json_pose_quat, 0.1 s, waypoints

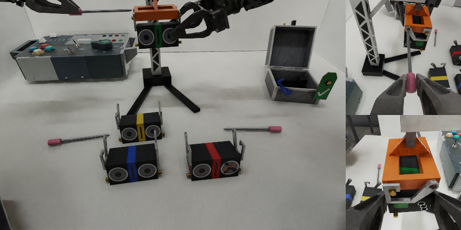R 360 5 187, -15 93 -35, 99 15 -2, 54. L 347 207 234, 17 -87 -46, -98 -19 1, 11. Camera -108 0 315, 79 2 -61, 1 -100 -2
{"right": {"position": [0.360, 0.005, 0.187], "rotation": [0.440, -0.538, -0.619, -0.365], "gripper": 0.054}, "left": {"position": [0.347, 0.207, 0.234], "rotation": [0.332, 0.661, -0.543, 0.398], "gripper": 0.011}}

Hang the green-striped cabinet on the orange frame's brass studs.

{"right": {"position": [0.360, 0.005, 0.188], "rotation": [0.442, -0.537, -0.620, -0.362], "gripper": 0.012}, "left": {"position": [0.348, 0.195, 0.234], "rotation": [0.340, 0.662, -0.539, 0.394], "gripper": 0.005}}
